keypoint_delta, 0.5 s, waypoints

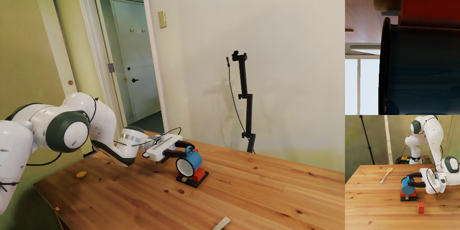R 15 376 698, 82 -3 -57, 57 3 82, 63. Camera 506, -4 29 96, 99 13 0

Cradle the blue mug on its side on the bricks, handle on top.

R490471509499512497502505505
